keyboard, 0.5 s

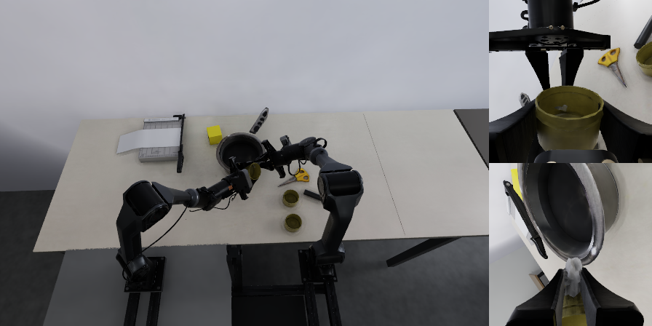R 57 887 557, -77 61 19, 47 74 -48, 17. L 29 880 513, 70 31 64, 28 70 -65, 60. Camera 1031, 0 85 53, 100 0 0

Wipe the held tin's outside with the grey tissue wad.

R> f1 x17 L> x40
